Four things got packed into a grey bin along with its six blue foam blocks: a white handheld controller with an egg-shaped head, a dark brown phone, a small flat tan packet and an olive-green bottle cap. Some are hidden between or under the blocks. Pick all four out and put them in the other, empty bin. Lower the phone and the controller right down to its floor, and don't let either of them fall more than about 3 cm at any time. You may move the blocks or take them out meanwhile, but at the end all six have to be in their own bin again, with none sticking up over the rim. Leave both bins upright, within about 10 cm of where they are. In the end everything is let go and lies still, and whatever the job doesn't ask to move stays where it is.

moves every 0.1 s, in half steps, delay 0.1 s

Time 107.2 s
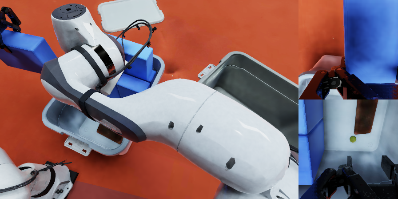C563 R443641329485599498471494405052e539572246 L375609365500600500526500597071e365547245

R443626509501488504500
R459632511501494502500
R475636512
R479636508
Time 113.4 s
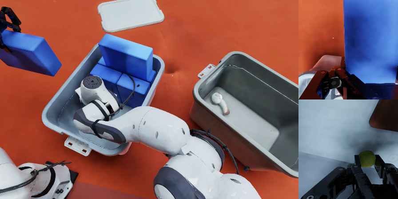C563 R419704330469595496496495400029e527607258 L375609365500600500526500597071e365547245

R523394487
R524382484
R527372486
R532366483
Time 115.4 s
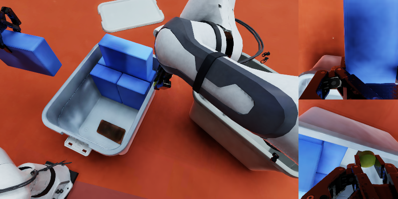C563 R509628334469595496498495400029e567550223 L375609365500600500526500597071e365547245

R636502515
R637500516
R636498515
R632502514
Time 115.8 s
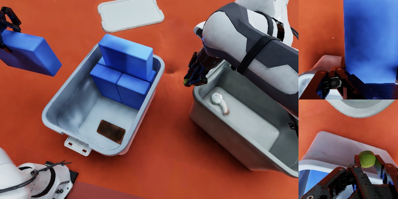C563 R538628338468595495500495400029e572549223 L375609365500600500526500597071e365547245

R634508515500496500490
R630532517
R626550516
R603582512
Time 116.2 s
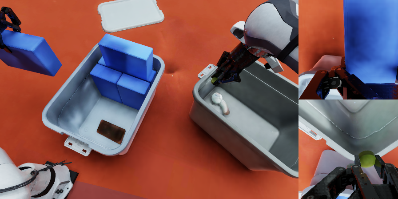C563 R566632341468595494501494400029e579551226 L375609365500600500526500597071e365547245

R588600511
R555626505
R534634500
R509640495
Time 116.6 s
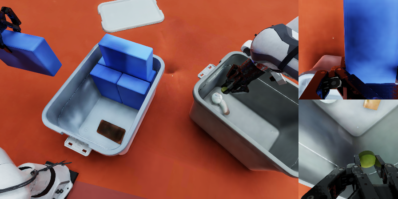C563 R582654342468594494501494400029e585556233 L375609365500600500526500597071e365547245

R498638494
R492638495
R492640497
R494628496
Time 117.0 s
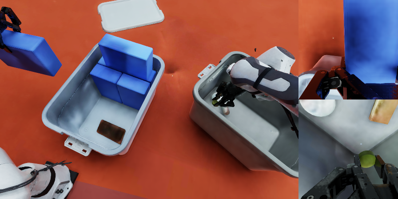C563 R581683340468595494501494400029e589562241 L375609365500600500526500597071e365547245

R494620496
R497586497
R497562499
R500536500
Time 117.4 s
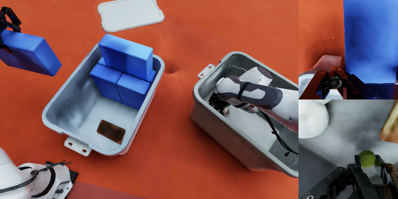C563 R580706339468595494501494400029e592570249 L375609365500600500526500597071e365547245

R498528501
R501516502
R501506502
R503498501501498497521
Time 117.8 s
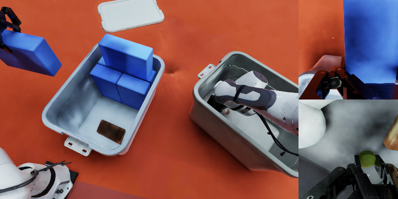C563 R580710339468595494501494400029e593573252 L375609365500600500526500597071e365547245

R502498499499498498521
R501500497500500500521
R501500497500500500514
hold
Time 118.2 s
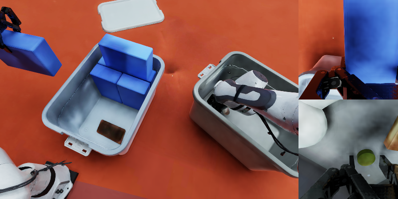C563 R580710339469595494502494400048e593573252 L375609365500600500526500597071e365547245

hold
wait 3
R501484502
R503468501
R505432502
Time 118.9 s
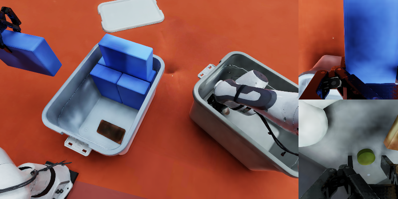C563 R580709340469595495502495400050e592572250 L375609365500600500526500597071e365547245

R505408502
R506378504
R506364504
R508358505
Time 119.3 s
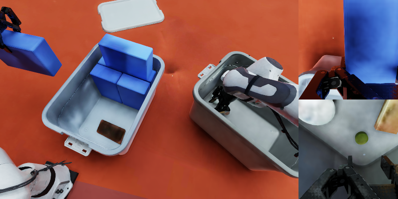C563 R582688341469595495502495400050e590564243 L375609365500600500526500597071e365547245

R508360505
R494362502
R483362500496502500500
R454370492494504496460
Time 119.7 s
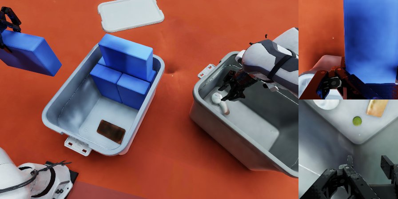C563 R582658342469595495502495400050e585556233 L375609365500600500526500597071e365547245

R437380487493504494460
R406408478491506493460
R391428473489506494462
R376460468488506492473
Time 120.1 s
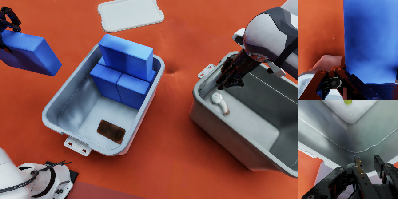C563 R567635338473596491498490401023e578551226 L375609365500600500526500597071e365547245

R374476467490508491482
R371490466490510491492
R371496464488510492500
R371498466488510490500
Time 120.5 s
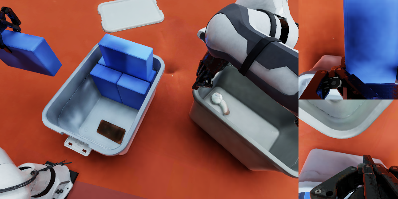C563 R539630331478596485491483402000e571550223 L375609365500600500526500597071e365547245

R372496467488510492500
R370494468488508492500
R370496468486508492500
R368496469486510492500
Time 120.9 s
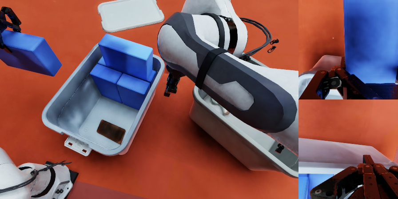C563 R512630323482596478484475404000e566551226 L375609365500600500526500597071e365547245

R368496469486510492500
R372494467486510492500
R368496469486510492500
R371510470487510494500
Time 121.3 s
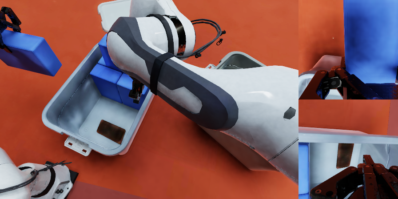C563 R484629315485594470475467409000e559557235 L375609365500600500526500597071e365547245

R373524469487510494500
R383552468489510494500
R390570469490508495500
R413598475492508497500
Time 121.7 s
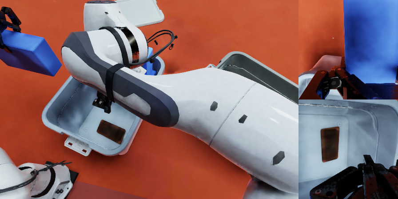C563 R458637308487592463468461414000e548567245 L375609365500600500526500597071e365547245

R431614481495506498500
R458630484
R471634485499502498500
R487638488
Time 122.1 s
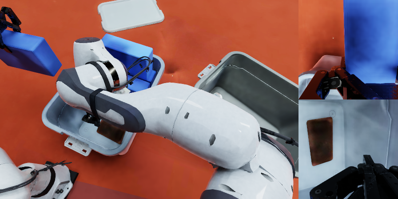C563 R445662303487591460464458416000e541577251 L375609365500600500526500597071e365547245

R490638491
R492628490
R493614492
R494578496
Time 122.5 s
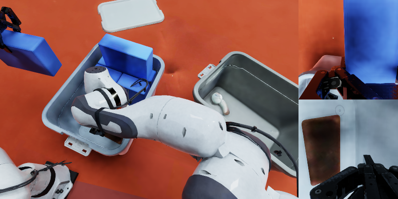C563 R443689300487591460464458417000e538584255 L375609365500600500526500597071e365547245

R496552500
R498520501
R499506503
hold
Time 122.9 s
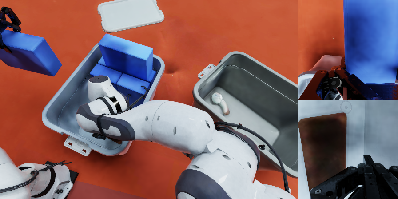C563 R442699299487591460464458417000e536589257 L375609365500600500526500597071e365547245

hold
hold
hold
hold
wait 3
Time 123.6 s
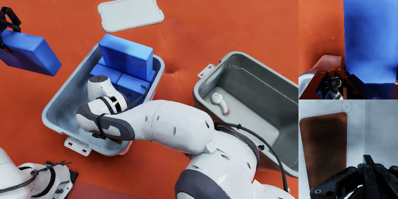C563 R442699300487591460464458417000e535589257 L375609365500600500526500597071e365547245

R499518498
R499538496
R494552496
R494552496
R495532498
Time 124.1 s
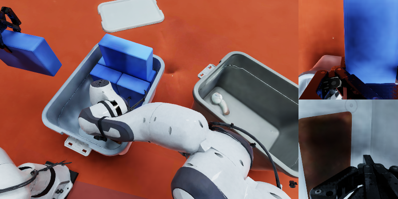C563 R442707299488591460464458417000e534593258 L375609365500600500526500597071e365547245

R498522501
R498510501
R498508501
R500504506503502501500
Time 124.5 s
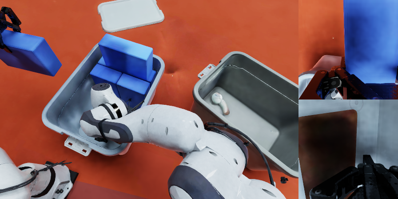C563 R441711298488591460464458417000e533595258 L375609365500600500526500597071e365547245

R503502514504502499500
R510500522507502497500
R513500527511500496500
R517500534515500494500
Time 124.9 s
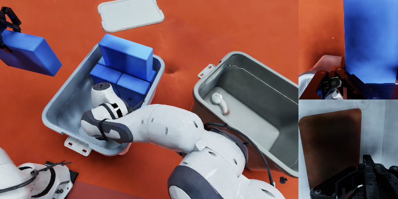C563 R442711302488592463463462415000e533595258 L375609365500600500526500597071e365547245

R519502538516502492500
R519502540516502492500
R519502540517500494500
R518502536515500494500
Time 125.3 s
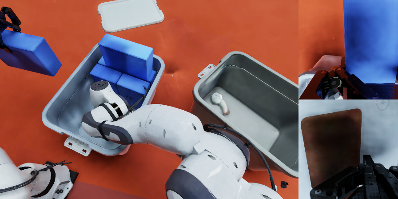C563 R446711309493596474461473412000e532594257 L375609365500600500526500597071e365547245

R517502532513502495500
R510502522509502496500
R509502518507500497500
R505486507
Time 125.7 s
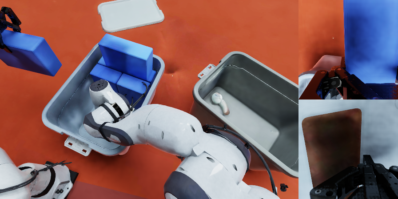C563 R449712315496598481460481410000e531593256 L375609365500600500526500597071e365547245

R499470498500500500500
R505460509503502497540
R515462522508502493540
R524476540515500490540
